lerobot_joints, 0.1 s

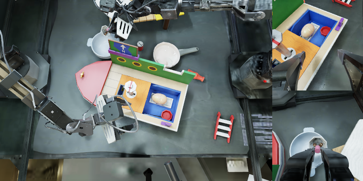R joints -17 26 -5 8 27 -12, 154 114 126, 12 65 -75, 98 -17 1, 10. L joints -41 15 27 81 47 -119, -178 31 114, 26 -81 -53, -95 -31 0, 62. Camera -313 20 825, 30 -1 -95, 0 -100 1
{"right_j1.pos": -17.3, "right_j2.pos": 25.8, "right_j3.pos": -4.6, "right_j4.pos": 8.4, "right_j5.pos": 27.0, "right_j6.pos": -12.1, "right_grip.pos": 16, "left_j1.pos": -41.2, "left_j2.pos": 14.9, "left_j3.pos": 26.7, "left_j4.pos": 80.7, "left_j5.pos": 47.3, "left_j6.pos": -119.3, "left_grip.pos": 99}

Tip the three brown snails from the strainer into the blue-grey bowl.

{"right_j1.pos": -15.7, "right_j2.pos": 25.8, "right_j3.pos": 2.1, "right_j4.pos": 5.6, "right_j5.pos": 9.1, "right_j6.pos": -7.4, "right_grip.pos": 0, "left_j1.pos": -41.2, "left_j2.pos": 14.9, "left_j3.pos": 26.7, "left_j4.pos": 80.7, "left_j5.pos": 47.3, "left_j6.pos": -119.3, "left_grip.pos": 100}
